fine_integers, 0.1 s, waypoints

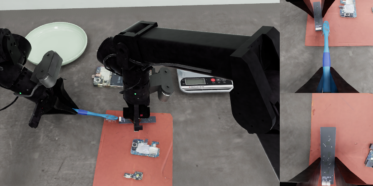R 331 2 15, -3 0 -100, -100 5 3, 19. L 333 151 60, -10 -69 -72, -99 16 -1, 10. Camera -75 21 612, 63 -5 -78, -7 -100 0
33068,168,1526,21576,-22612,-340,1908,33297,15134,6048,16086,-18882,6595,951

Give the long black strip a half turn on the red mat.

33154,-212,1449,21480,-22645,-170,1462,33459,14931,5488,15961,-18863,6699,0
